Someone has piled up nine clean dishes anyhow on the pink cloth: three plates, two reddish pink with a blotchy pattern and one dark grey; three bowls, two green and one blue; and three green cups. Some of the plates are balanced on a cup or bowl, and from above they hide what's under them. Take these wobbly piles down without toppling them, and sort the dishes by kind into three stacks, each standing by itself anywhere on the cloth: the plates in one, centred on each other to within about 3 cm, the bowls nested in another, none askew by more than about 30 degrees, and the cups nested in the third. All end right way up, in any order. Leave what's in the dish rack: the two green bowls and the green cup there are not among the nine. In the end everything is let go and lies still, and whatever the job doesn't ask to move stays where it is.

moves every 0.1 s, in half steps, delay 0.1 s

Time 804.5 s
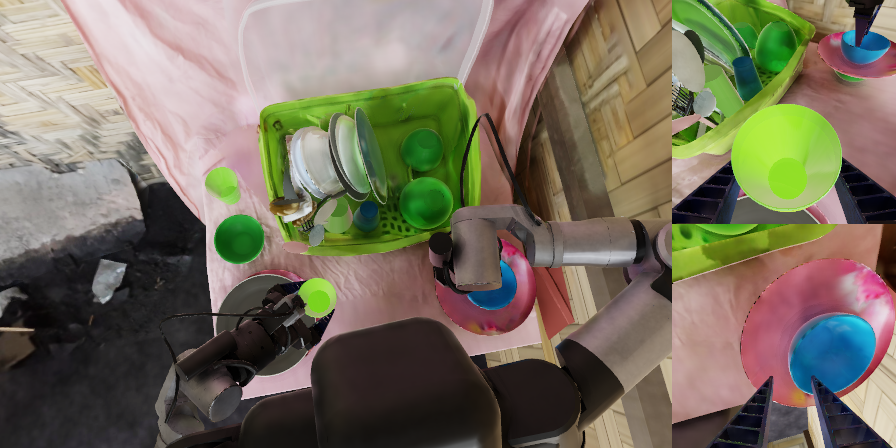C575 R569732276521598500598479504040e615645273 L490725270567547557565499424075e421698169

L451494509502488502490
L438490514500486500490
L428486517500484500490
L448494513500490502490
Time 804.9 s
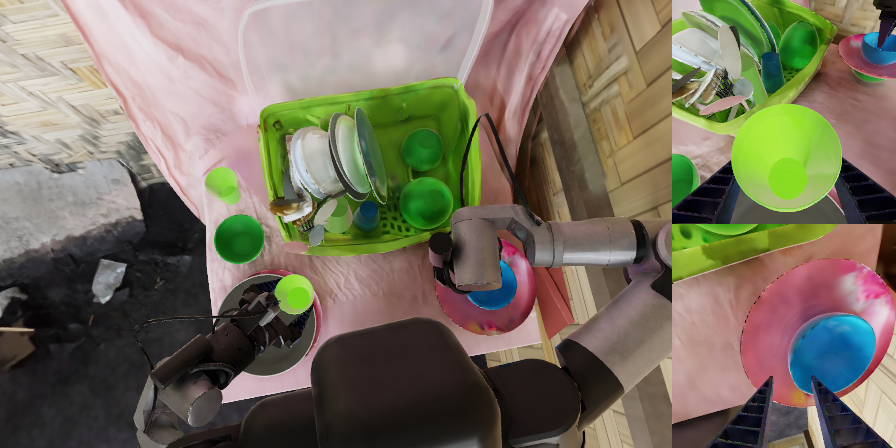C575 R569732276521598500598479504040e615645273 L478723272562547563571500430075e418693166

L452494517500490502490
L443488529500486500490
L432486534500482500490
L455490524502490500490
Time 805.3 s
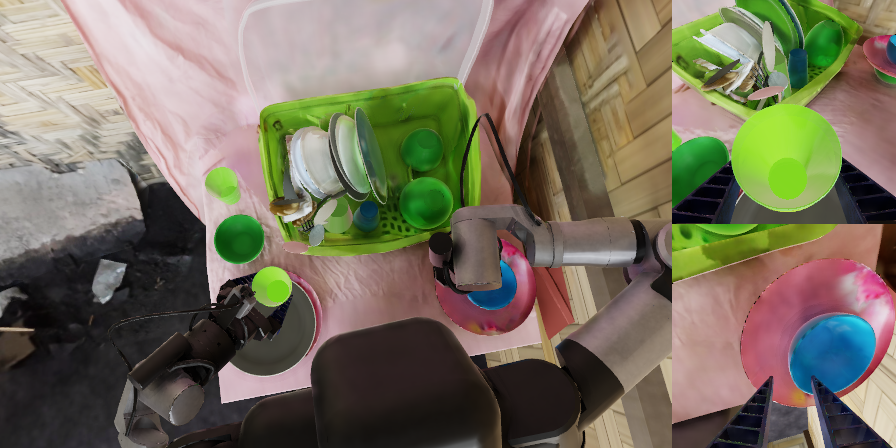C575 R569732276521598500598479504040e615645273 L467722276556547568578499437075e415691165

L459490530502490502490
L452488543500486500490
L445484551502484502490
L462490535502490502490
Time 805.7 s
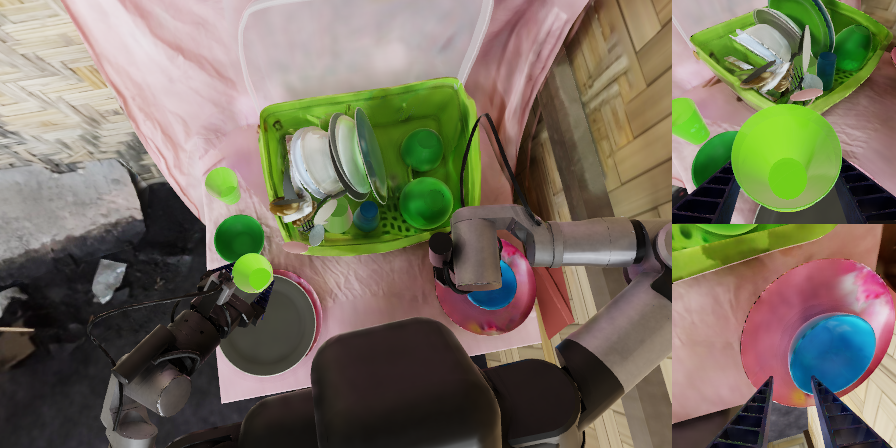C575 R569732276521598500598479504040e615645273 L458720284549547573583499444075e414691169

L470490539502490500490
L465490553500488500490
L462484563500486500490
L476488542500490500490e502522536
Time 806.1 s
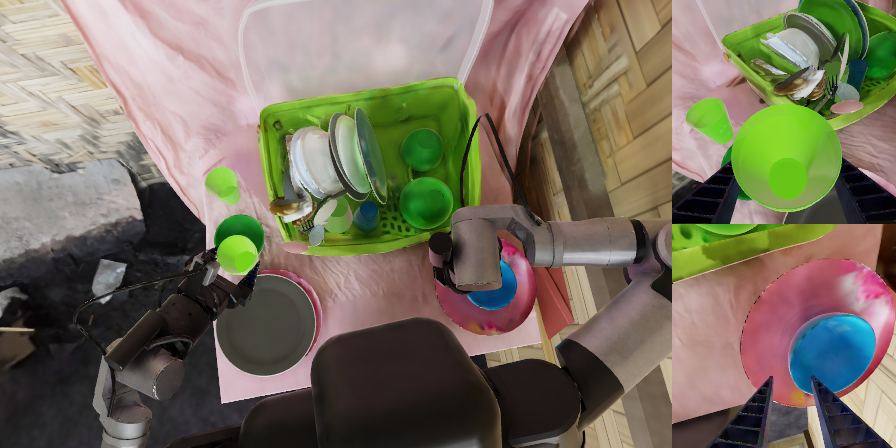C575 R569732276521598500598479504040e615645273 L451718294543548577588499452075e412694176

L482490544502490500490e506524541
L478490560502486500490
L477486570502486500490
L488490545500492500490
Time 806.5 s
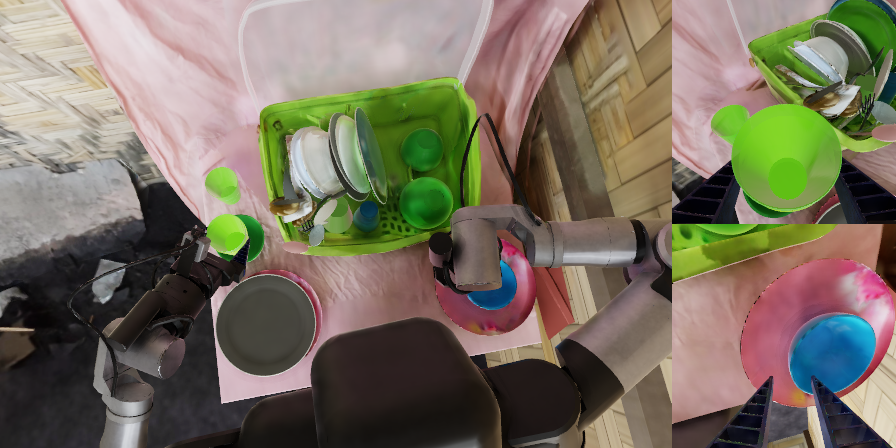C575 R569732276521598500598479504040e615645273 L446716305536547581592500460075e412699186

L487490547500492500490
L482492561500486500490
L481488572502484500490
L492492545500492500490
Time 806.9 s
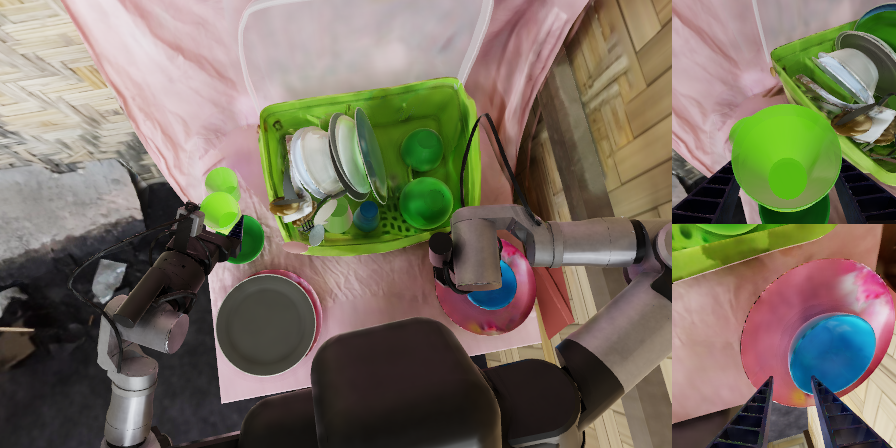C575 R569732276521598500598479504040e615645273 L443715314529547583594500467075e413701195

L489494547500492498490
L480496560500486500490
L481494567500486500490
L489494547500492500490
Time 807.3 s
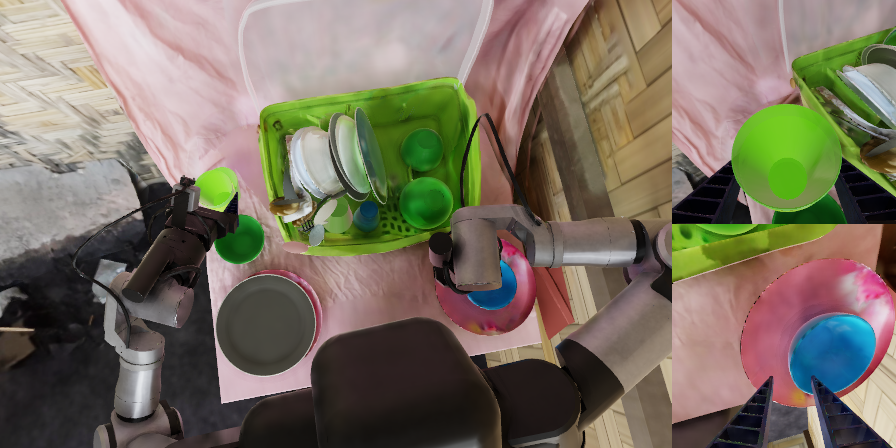C575 R569732276521598500598479504040e615645273 L439714327521547585597500476075e415703207

L490502537500492500490
L489510533500492500490
L491510529500494498490
L491506525502494498490
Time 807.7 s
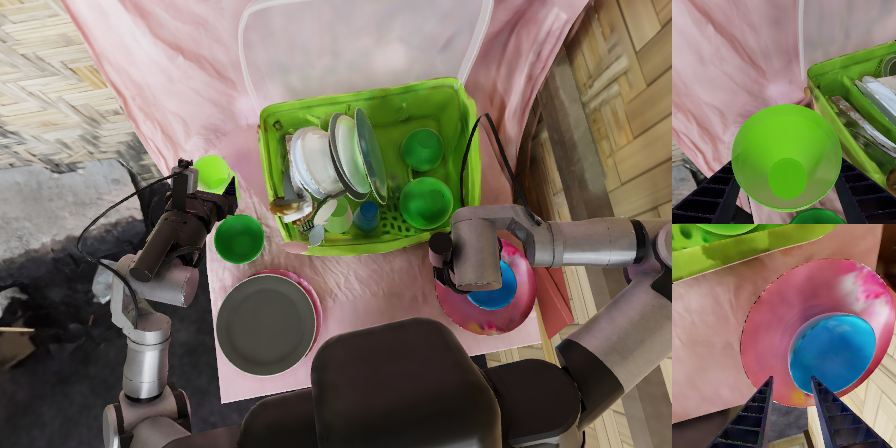C575 R569732276521598500598479504040e615645273 L436715333517548586598500481075e417703213

L494504522
L496504518500496500490
L496500516e513506515
L501502512
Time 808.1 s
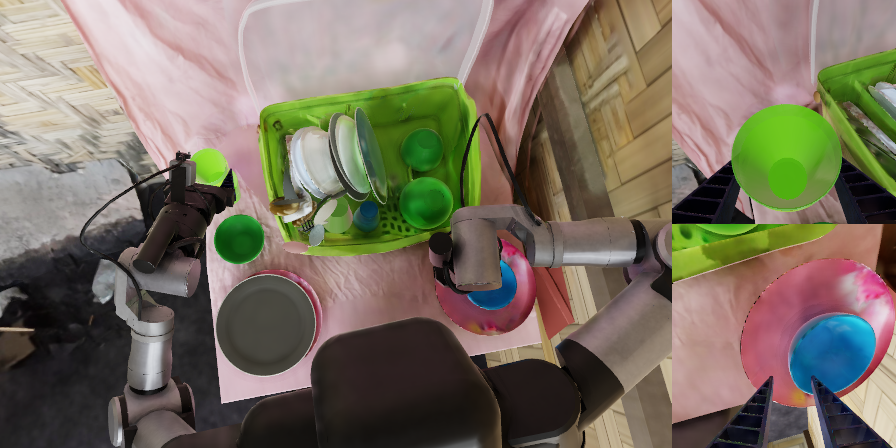C575 R569732276521598500598479504040e615645273 L435716337514547587599500484075e419704216

L495502512500496500490
L495500514
L499500512
L499500506
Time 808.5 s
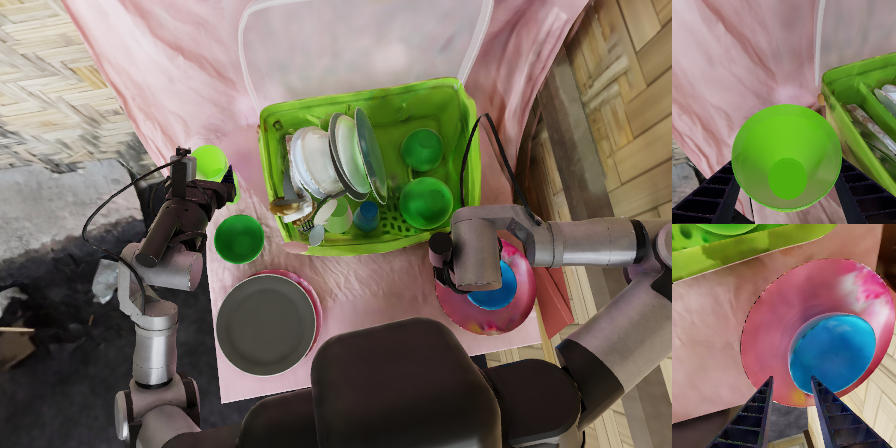C575 R569732276521598500598479504040e615645273 L434717339513548587599500486075e420705218

hold
L502498502
L502498502
L502498502
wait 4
L500518500502498500490
L498536500
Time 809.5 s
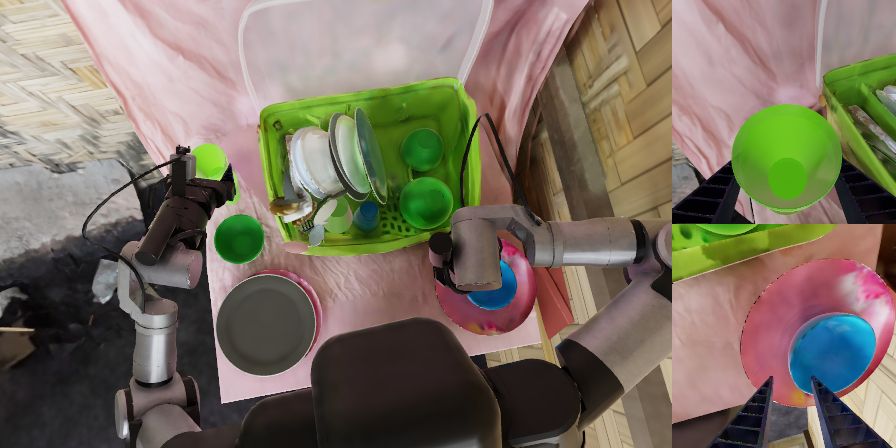C575 R569732276521598500598479504040e615645273 L434717340512547588599500486075e421705218

L496560496
L494560497
L496552496
L496542498
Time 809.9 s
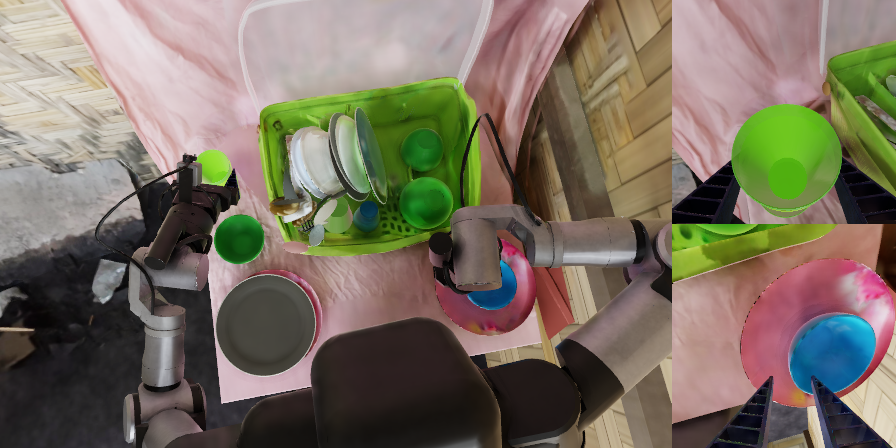C575 R569732276521598500598479504040e615645273 L434726340512546588599500486075e423707215

L498536498
L498532498
L498526498
L498520498
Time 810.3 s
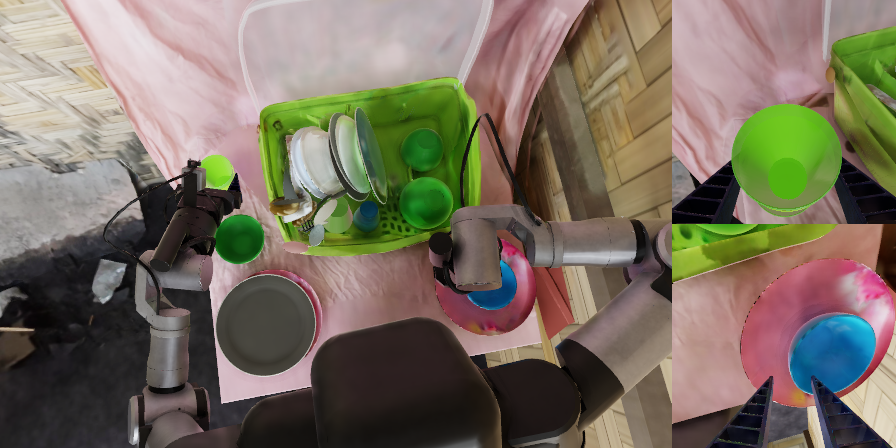C575 R569732276521598500598479504040e615645273 L434733340512546588599500486075e425708214

L498518496
L498516498
L498516498
L498516498
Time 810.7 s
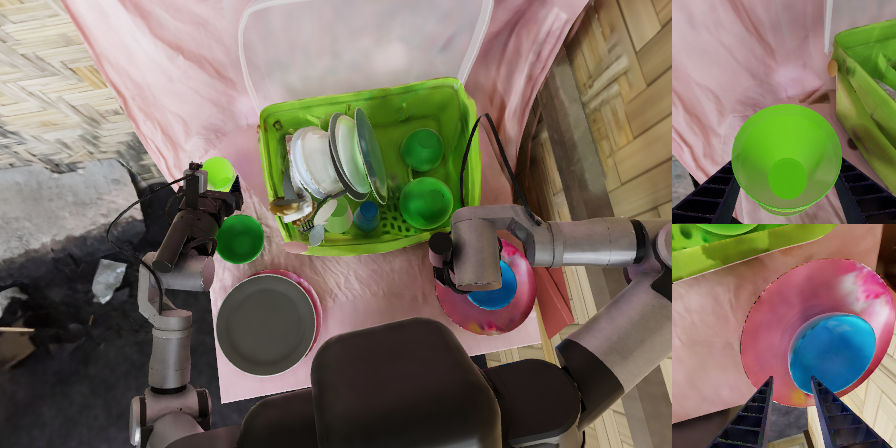C575 R569732276521598500598479504040e615645273 L434735340512546588599500486075e425709214

L498512498
L498510498500500498530
L498506498500500498530
L496506496500500500525
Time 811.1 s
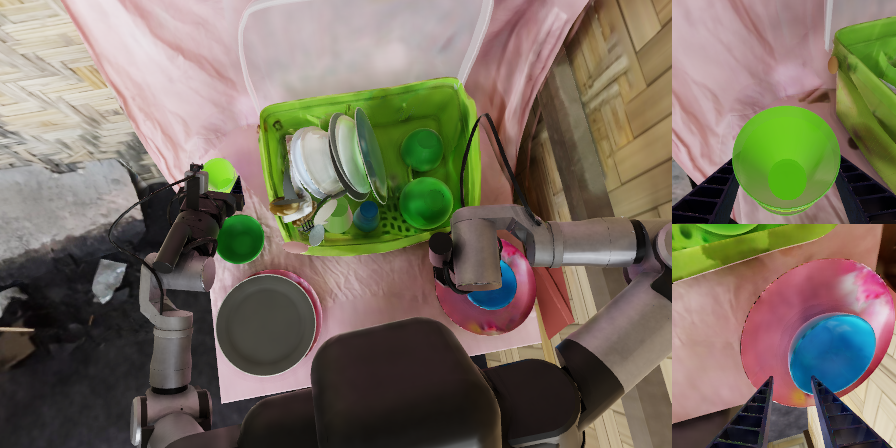C575 R569732276521598500598479504040e615645273 L434737340512546588599500486087e425709213

L496506496498500502507
L496504498
L498504498
hold
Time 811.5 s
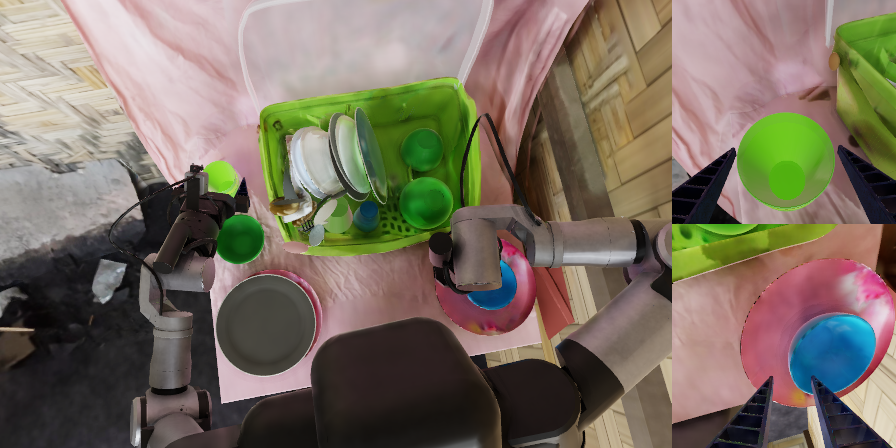C575 R569732276521598500598479504040e615645272 L434737340512546588599500486103e425709213

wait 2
R506516501
R510530501
R508524497
R504520496
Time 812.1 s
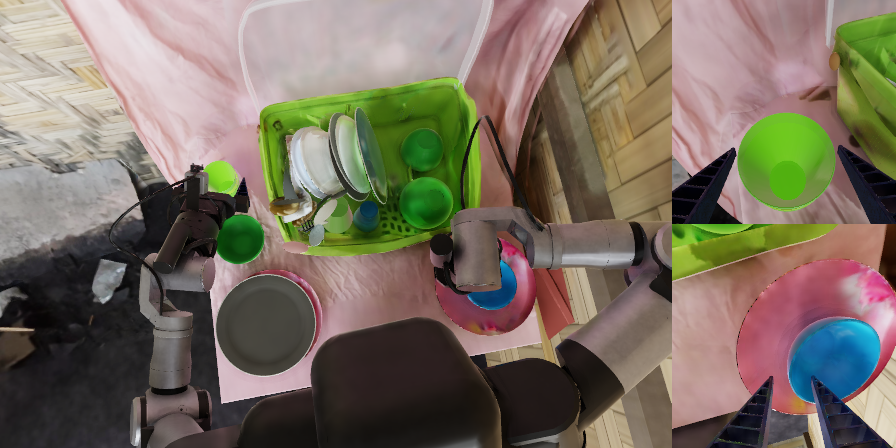C575 R571735277521598500598479504040e616646272 L434737340512547588599500486103e425709213

R502522500
R504520498
R502516498
R502516498
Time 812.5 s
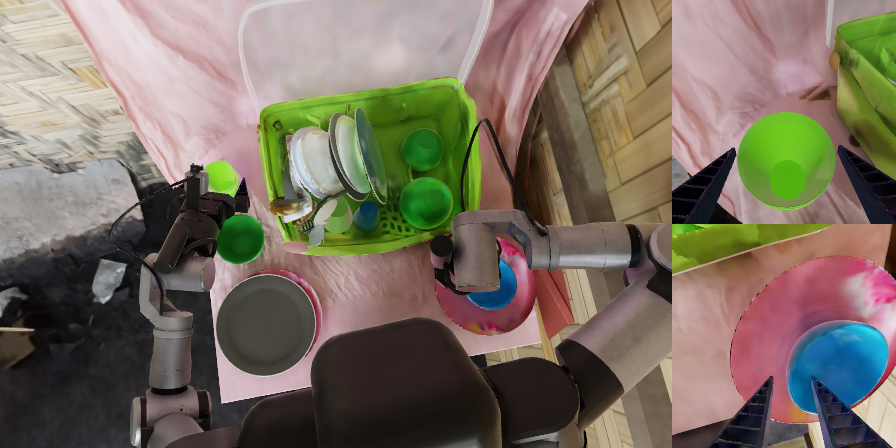C575 R572739277521598501598479504040e616648272 L434738340512547588599500486103e425709213

R502516498
R502516498
R500512498500500500460
R500508498500500500460
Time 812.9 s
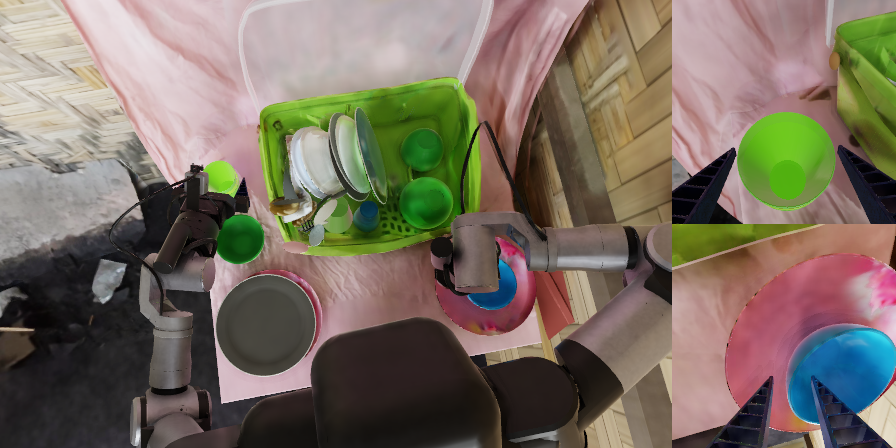C575 R572741277521598501598479504033e616649272 L434738340512547588599500486103e425709213

R498504498500500500474
R498502498500500500494
hold
hold
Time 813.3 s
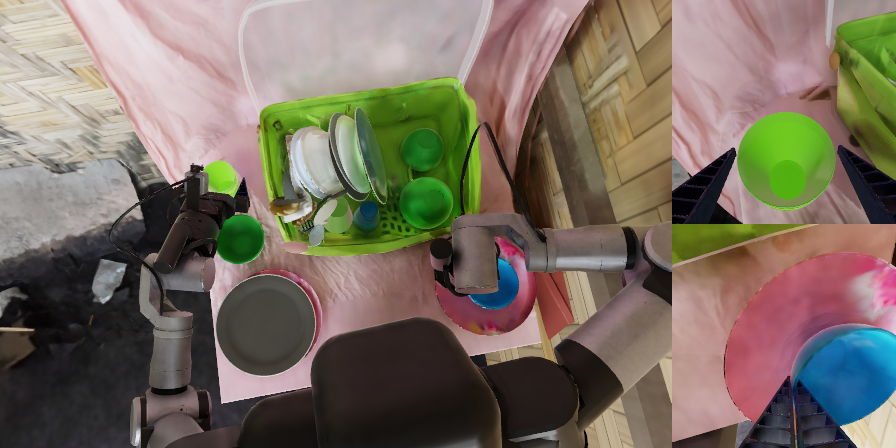C575 R572742277521598501598479504004e616649272 L434738340512547588599500486103e425709213

hold
R498482500 L499484492
R500464500 L496470483
R487446507502494500497 L492454477
R473438507502486500497 L495452473
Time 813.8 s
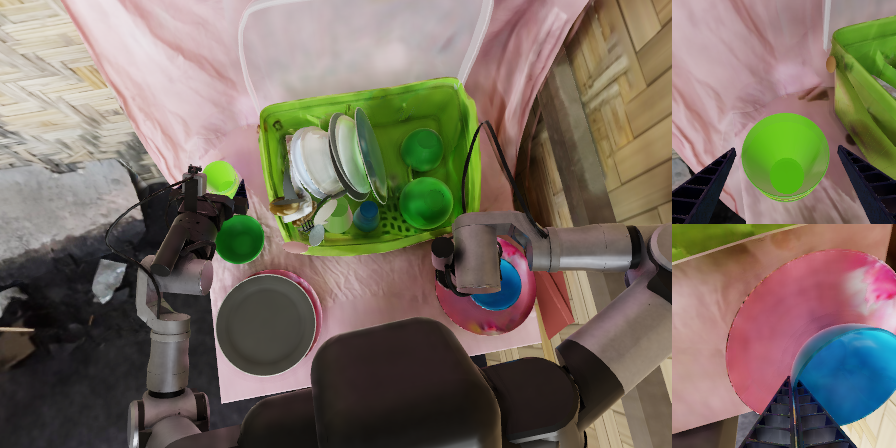C575 R572736276522598500598478505004e615647273 L434733336512547587599500486103e424708211

R451446509504478502497 L495460473500502498500
R439456508502474502497 L493470473496502498500
R439462506502476500497 L490478477
R436476502502476500497 L492486475492504497460
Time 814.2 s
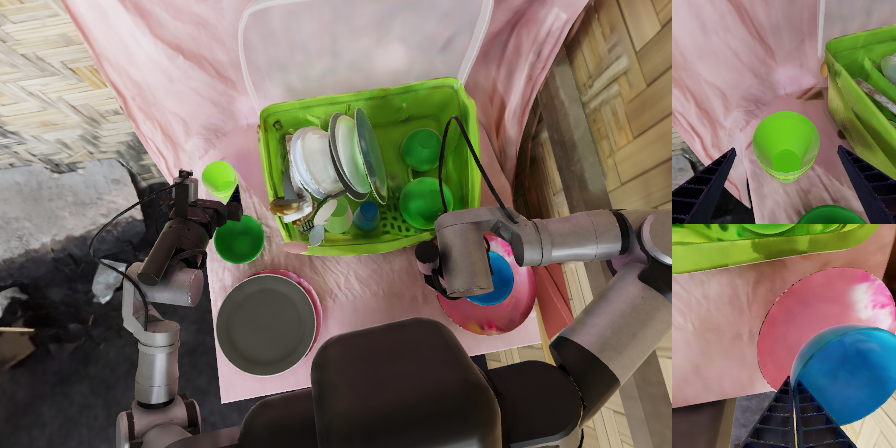C575 R563728276521598503596479519004e609646278 L433727332513548586599499485103e420706208

R430488493502474500497 L489500469486506495460
R435492490500476500497e428488541 L485500472486506497460
R437500488500482500497e424482537 L488512475486506495470
R435510490502488500497 L488522477484506494482
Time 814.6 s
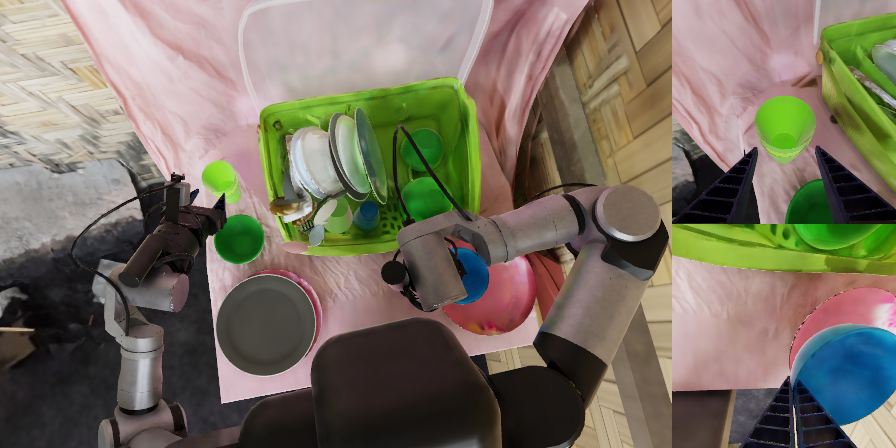C575 R548725274520598507591479536004e593648288 L431728325520556580598493481048e415703207

R431516485500490500497 L486530475482506494493
R459508492 L489514487490504497500
R459512492502496500497e446482513 L491508487492504495500
R445520487e428484513 L494510481487506493500
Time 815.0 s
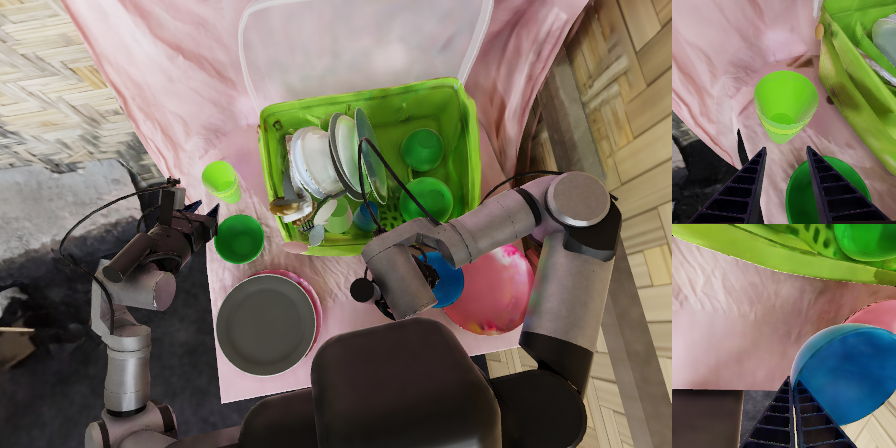C575 R537728271519598508589479540004e579649292 L430732321526563574597487478042e411700207

R435522484500496500497 L488516479483506492500
R461514492 L493506491490504497500
R461516492500494500497 L493508487492502499500
R447524485502488500497e430500499 L494514479486506499500
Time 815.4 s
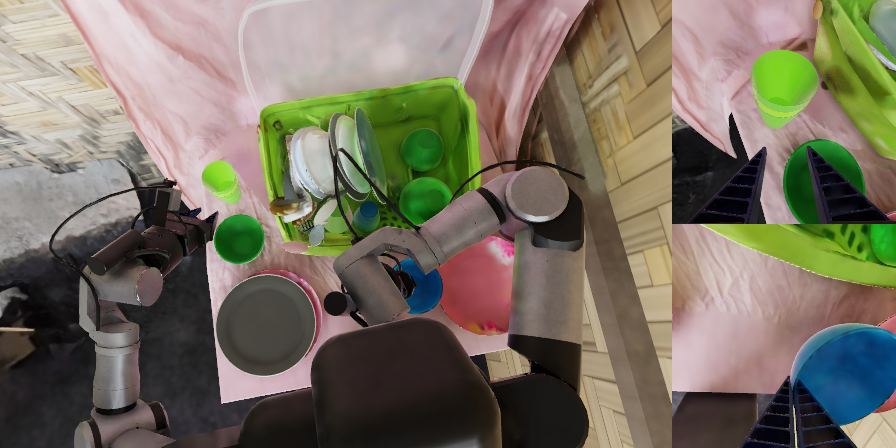C575 R528732268519598508588479542004e568649293 L429735317530568567595482476042e409697208

R436528480502486500497e416502496 L492518475482508498500
R461516492502492500497 L493508489490504499500
R463520492500488500497 L495512487490504501500
R449530491500482500497 L496520480486506503500
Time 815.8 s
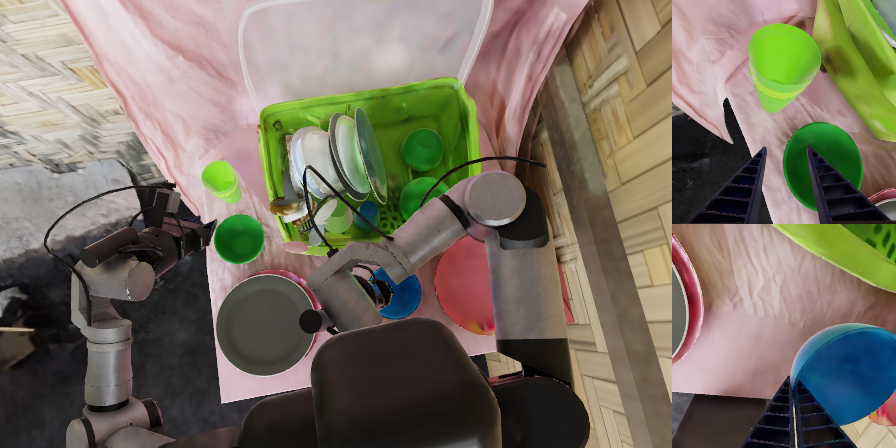C575 R518737265518598510584479549004e556651293 L428738313533574559594479474042e407695209

R443534486500482500497 L496520478486506503500
R462524494502488500497 L497512486490504501500
R478524502500490500497 L497512490492504501500
R481528506500490500497 L497514492492506501500
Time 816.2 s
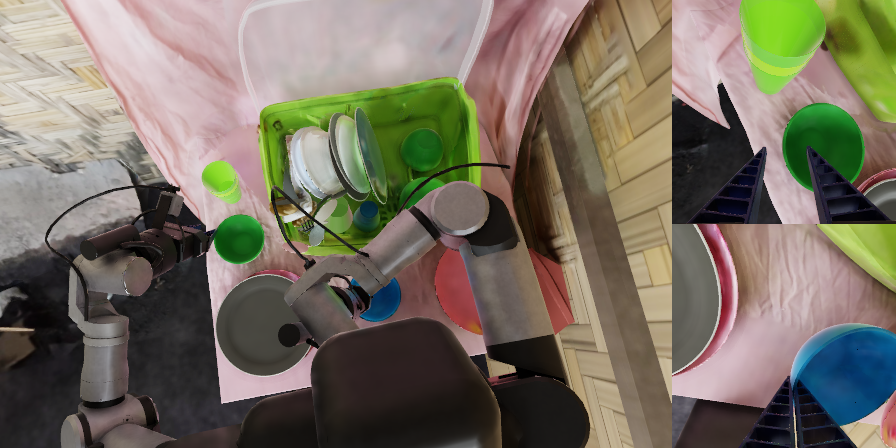C575 R509743263517598512578479559004e546655290 L427742309534580550594478473042e406694211

R483530504500492500497 L499514490492504501500
R488524501500494500497 L499508494494502501500
R490518501500496500497 L498506496496502502500
R492516501 L496506498498502502500
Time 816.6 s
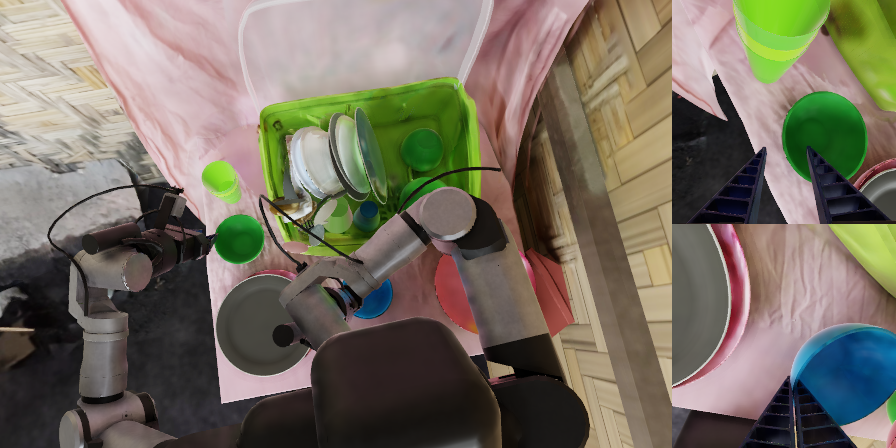C575 R506748264516598513575479563004e543658289 L427744307534582545593477472042e406693213

R492514503500496500497 L498504496498502502500
R494512501 L498504498496502502500
R494510501500496500497 L498504498
R494510501 L498502498498502500500
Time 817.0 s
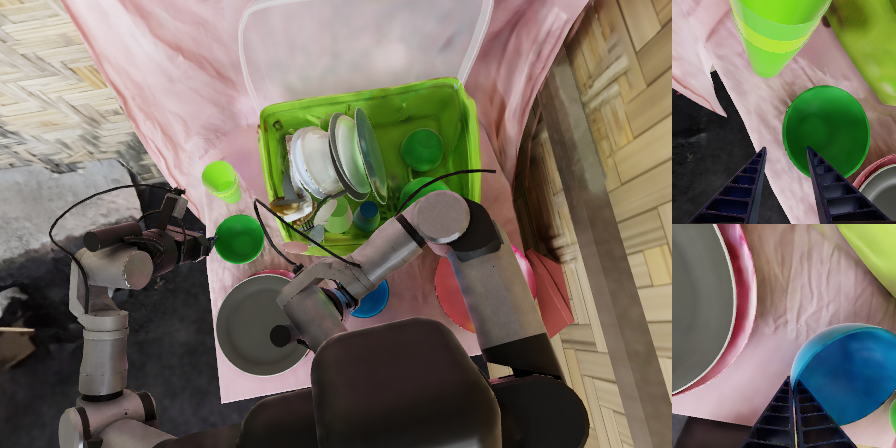C575 R505750264516598514573479565004e542659289 L427746306534584543593477471042e406693213

R494510501 L498504498
R496506502
hold
hold
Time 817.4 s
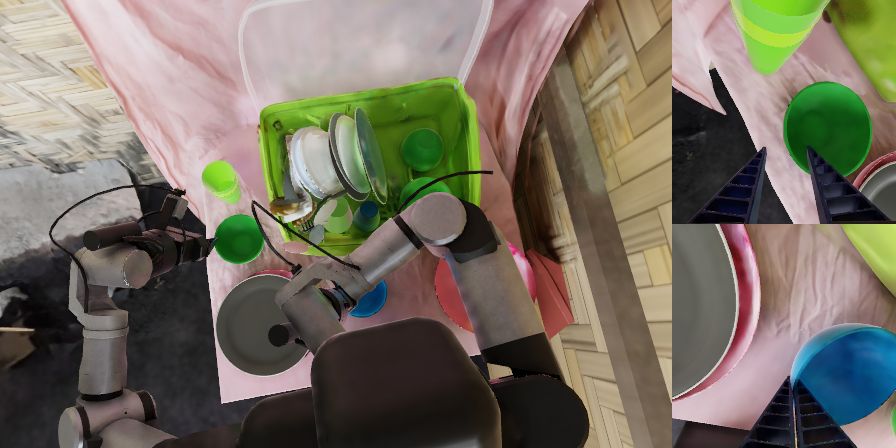C575 R504752265516598514573479565004e542660288 L427746305534584542593477471042e406692213

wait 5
R500508500
R500514500
R500516498
R500514500
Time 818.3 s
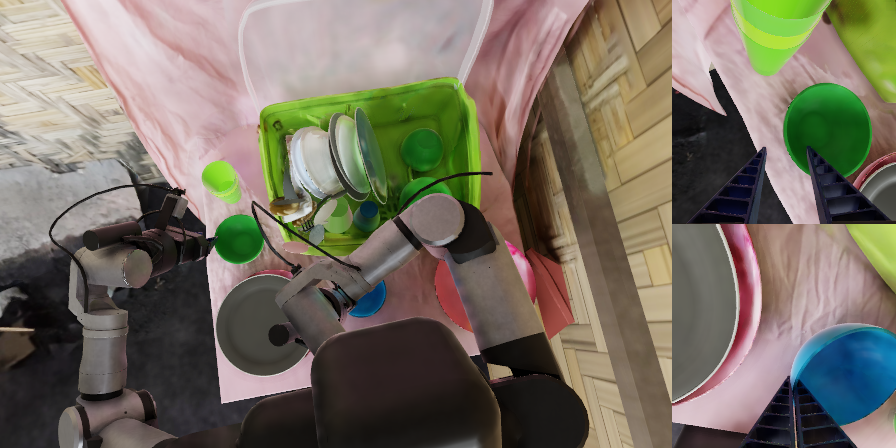C575 R504754264516598514573479565004e541661288 L427746305534584542593477470042e406692214

R500514500
R502510500
R500506500500498500523
R500504500500498500523
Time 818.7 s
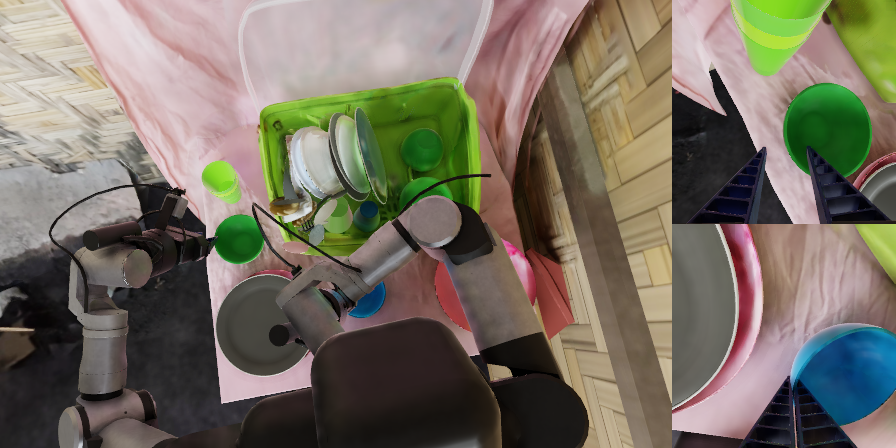C575 R504756264516598514572479566009e541662288 L427746305534584542593477470042e406692214

R500502500500500500516
hold
hold
hold
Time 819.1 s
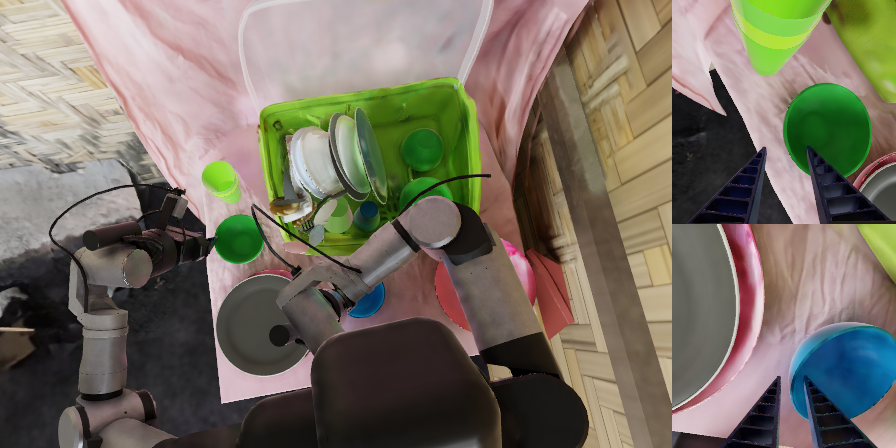C575 R504756264516598514572479566025e541662288 L427746305534584542593477470042e406693214

L505514507
L511526513498500502500
L509524509
L507518509
L505520509
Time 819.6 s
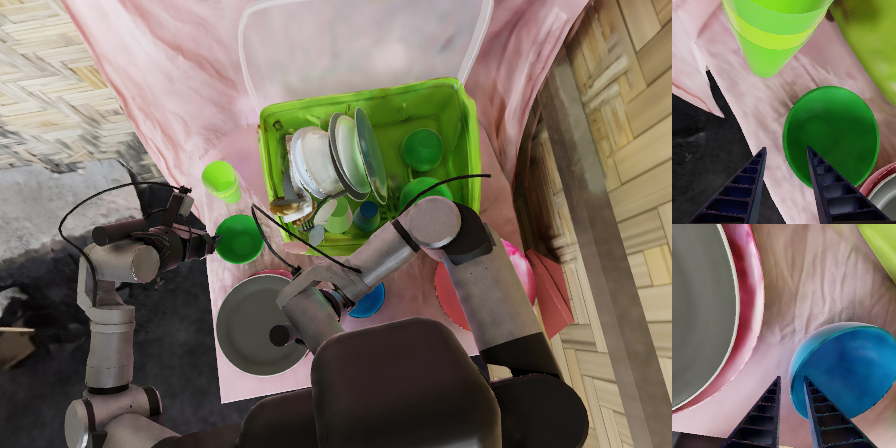C575 R504756264516598514572479566025e541662288 L428750308534584542593477471042e408694216

L507520509
L505514507
L506512505
L504512504
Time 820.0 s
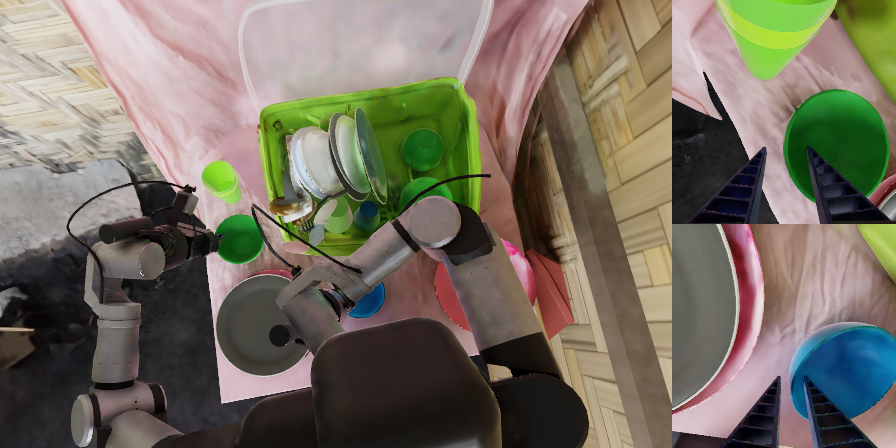C575 R504756264516598514572479566025e541662288 L430753309534584541593477471042e409695217

L504512504
L504510504
L504506502
L502504502500500500460
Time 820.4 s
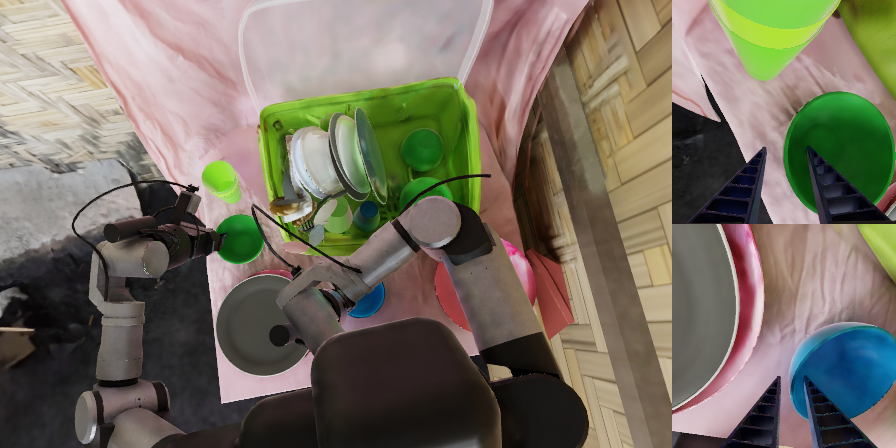C575 R504756264516598514572479566025e541662288 L430755310534584541593477471042e410695218

L500504502500500500460
L500504502500500500473
L500502500500500500493
hold
